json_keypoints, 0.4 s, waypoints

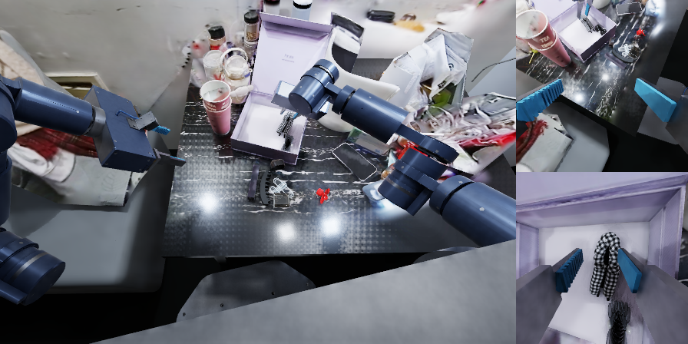R 705 -257 52, 43 4 -90, -42 -87 -24, 43. L 500 99 248, 17 -55 -82, -95 -30 0, 91. Base. Head -12 62. Camera 152 -16 705, 47 -12 -88, -21 -98 2
{"right": {"points": [653.1, -262.4, 159.6, 718.4, -230.0, 59.2, 691.8, -284.9, 43.9]}, "left": {"points": [479.9, 165.0, 345.8, 447.1, 82.3, 247.9, 553.3, 115.8, 247.3]}, "base": [0.0, 0.0, 0.000], "head": [-0.207, 1.082]}

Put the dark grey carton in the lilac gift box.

{"right": {"points": [653.6, -261.2, 182.6, 718.9, -229.2, 82.1, 693.0, -283.7, 67.2]}, "left": {"points": [479.9, 165.1, 345.8, 447.1, 82.3, 247.9, 553.4, 115.9, 247.3]}, "base": [-0.2, 0.0, 0.000], "head": [-0.207, 1.081]}
